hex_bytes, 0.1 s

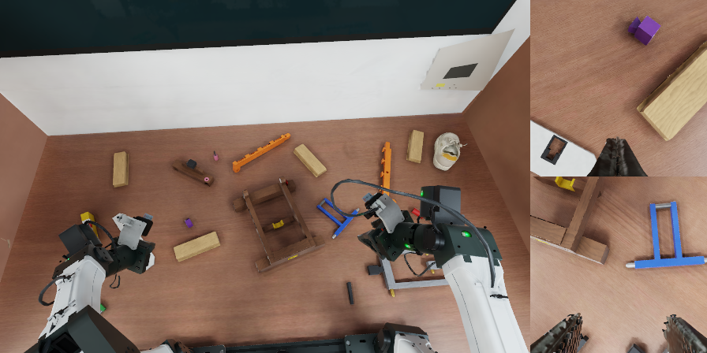R 250 669 215, -40 84 36, 75 7 65, 48. L -321 775 209, 27 83 49, 94 -11 -34, 0. Camera 865, -1 88 48, 100 1 0

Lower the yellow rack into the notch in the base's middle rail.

7F98A078A71C7A093B7908396D57E28887B671DFFF
